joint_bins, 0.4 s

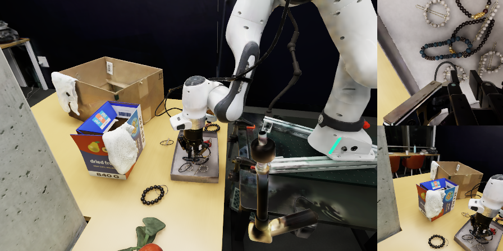R joints -6 39 13 -125 -30 162 -42, 526 99 63, 2 -1 -100, -96 28 -2, 21. Camera 404 752 683, 17 -80 -57, -98 -21 0

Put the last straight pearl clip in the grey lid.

113 136 135 150 130 112 96 60
